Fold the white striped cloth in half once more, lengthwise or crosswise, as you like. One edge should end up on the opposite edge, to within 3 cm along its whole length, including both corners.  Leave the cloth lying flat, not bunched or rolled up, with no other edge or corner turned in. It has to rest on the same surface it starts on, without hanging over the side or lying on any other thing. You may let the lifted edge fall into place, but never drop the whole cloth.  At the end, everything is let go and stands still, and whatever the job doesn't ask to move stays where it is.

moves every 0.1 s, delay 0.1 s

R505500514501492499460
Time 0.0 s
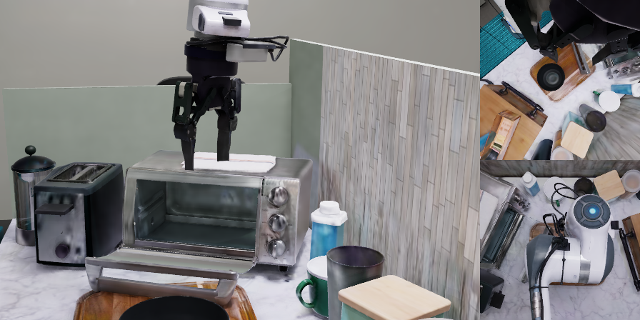C513 R487566492495600501446498416087e375472474

R509500529501485498460
R510500529501485498460
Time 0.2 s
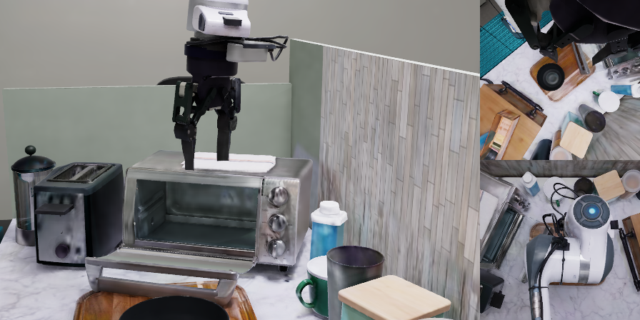C513 R487566493495600501449498414080e375472475

R513500537501482498467
R517500539501479497485
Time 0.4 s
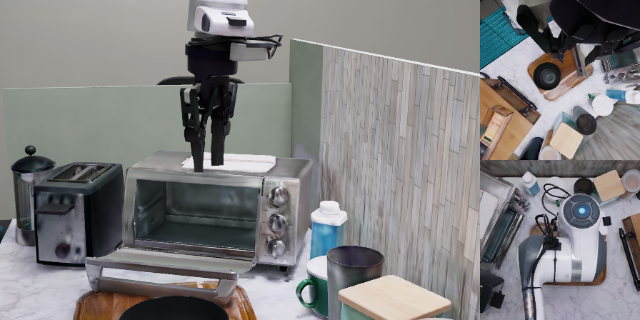C513 R487566498496600501456499410051e376472475

R517499530501483497493
R518499534501481497500
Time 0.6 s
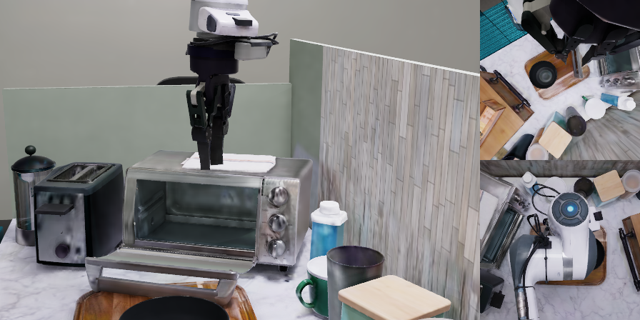C513 R489566503497600502464501407040e377473476

R519499536501479497500
R517498529501482498500
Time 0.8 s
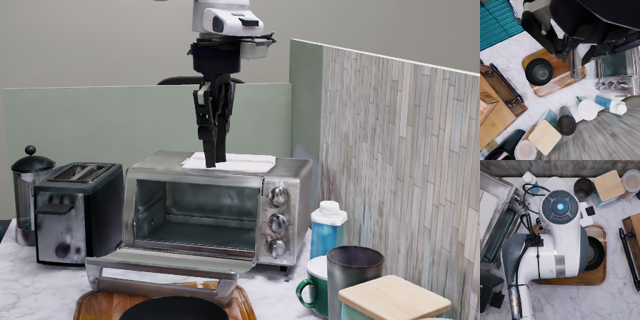C513 R490567508499600502473502404040e378473477

R518499534501481498500
R520499538501479497500
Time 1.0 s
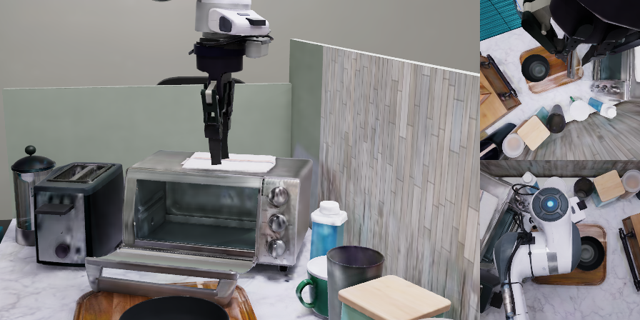C513 R492567513500600503482503402040e380474478

R518499531500482497500
R519500535500481497500
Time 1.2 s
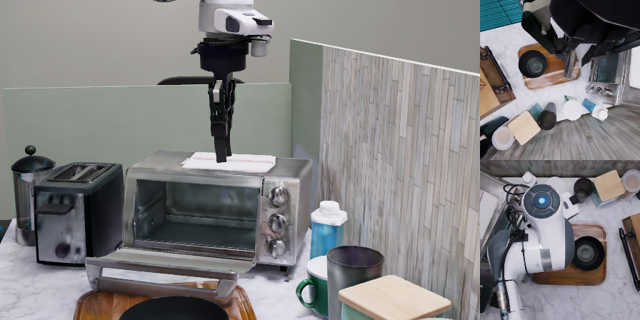C513 R493567518501600504492504400040e381475480

R520500537500479497500
R518499529500482497500
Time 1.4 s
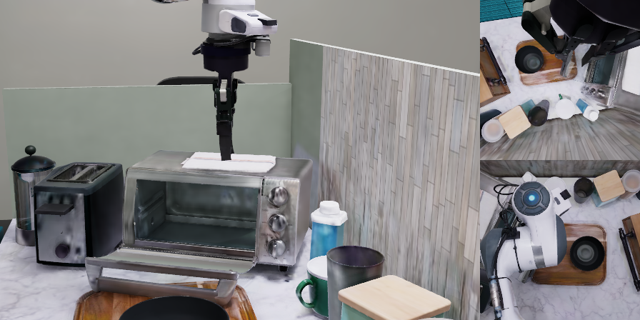C513 R495567523501600505500505400040e383475481

R519500532500481497500
R521501535500478496500
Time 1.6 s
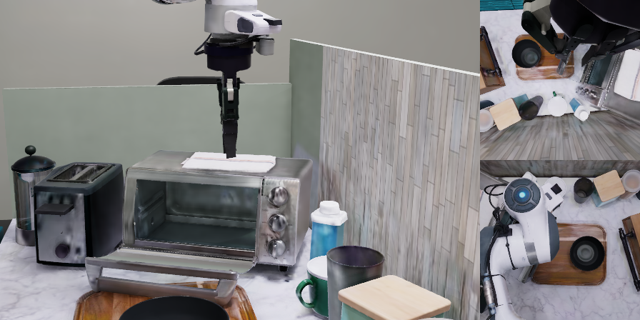C513 R496567529502600506510506401040e385476482

R519500528499482497500
R520501533499481497500
